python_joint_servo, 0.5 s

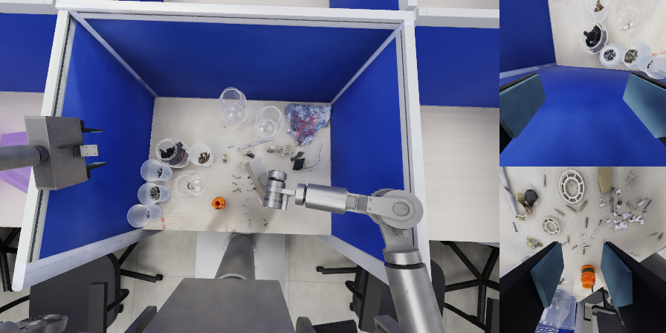R joints -6 99 -19 -72 -86 -59 -37, 380 -66 143, -2 20 -98, -89 -46 -8, 39. L joints -74 99 119 -108 -32 -50 -47, 452 372 420, 29 -3 -96, -96 -1 -29, 82. Camera 343 -50 982, 12 0 -99, 2 -100 0
right.servo_j([-0.100, 1.733, -0.337, -1.251, -1.508, -1.034, -0.649])
right.gripper.move(0.039)
left.servo_j([-1.287, 1.723, 2.085, -1.892, -0.550, -0.876, -0.826])
left.gripper.move(0.082)

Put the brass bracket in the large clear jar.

right.servo_j([-0.225, 1.742, -0.498, -1.166, -1.607, -1.063, -0.840])
